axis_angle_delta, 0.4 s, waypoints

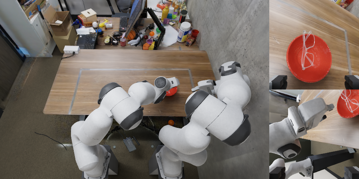R 320 -393 315, 0 86 -51, 0 -51 -86, 77. L 460 -253 171, 43 -33 -84, 12 -90 42, 76. Camera -185 -1 1176, 53 -1 -85, 0 -100 1

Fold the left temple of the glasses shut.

right position: 0.0 0.0 0.0; rotation: 0.26 -0.77 0.59 0.2; gripper: 7.8
left position: 0.2 -0.1 -0.1; rotation: -0.11 -0.83 0.55 0.1; gripper: 7.8
